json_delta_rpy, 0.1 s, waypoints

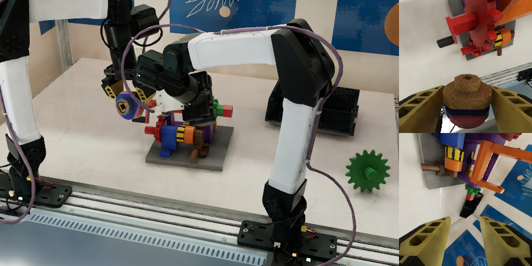R 200 -77 190, 76 -13 -64, 65 29 70, 48. L 214 113 169, -6 -18 -98, -20 -96 19, 68. Camera -816 -344 756, 82 23 -52, 27 -96 0

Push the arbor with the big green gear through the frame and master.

{"right": {"position": {"x": 13.8, "y": -29.5, "z": -26.2}, "rotation": {"roll": 2.0, "pitch": 9.8, "yaw": -5.5}}, "left": {"position": {"x": 1.8, "y": -8.9, "z": 9.9}, "rotation": {"roll": 5.8, "pitch": -3.8, "yaw": -8.4}, "grip": 0.29}}
